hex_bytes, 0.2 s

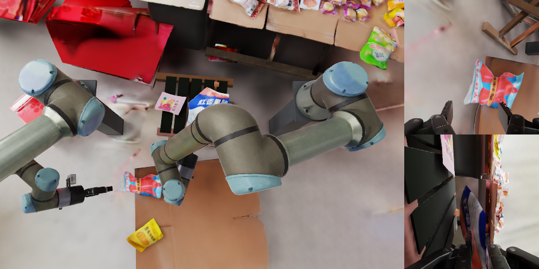R -4 1036 223, 33 0 94, 0 -100 0, 15. L -424 1199 -34, 70 70 14, 69 -71 13, 64. Camera 1426, 1 98 18, 100 -1 0

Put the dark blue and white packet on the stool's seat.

8007817E491C801801D4780080080080080080043D
